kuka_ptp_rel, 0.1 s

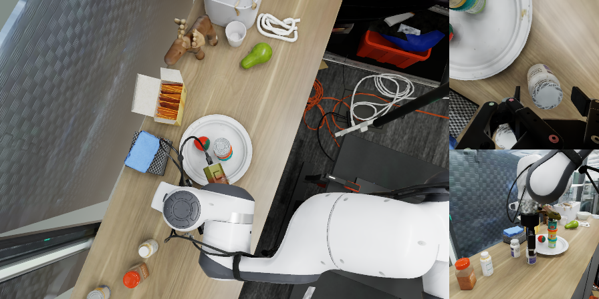R joints 6 19 8 -120 -4 139 -30, 568 138 69, 0 1 -100, -71 71 1, 74. Camera 502 80 1040, 6 -12 -99, -93 -38 -1

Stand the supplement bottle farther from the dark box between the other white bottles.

PTP_REL {A1 0.03, A2 0.34, A3 -0.04, A4 0.00, A5 -0.08, A6 0.33, A7 0.06}
GRIP(73.7)
